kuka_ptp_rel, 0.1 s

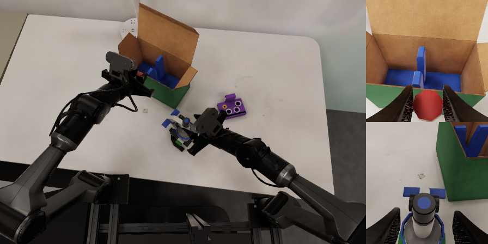R joints 43 69 -42 33 11 -37, 215 1 208, 45 70 -56, 84 -54 0, 51. L joints -20 66 -51 6 28 -7, 342 181 261, 78 -26 -57, -32 -95 1, 27. Camera -23 2 878, 34 4 -94, 12 -99 0

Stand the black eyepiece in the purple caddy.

R: PTP_REL {A1 0.12, A2 0.50, A3 -0.10, A4 2.01, A5 -0.60, A6 -1.98}
R: GRIP(51.9)
L: GRIP(0.0)
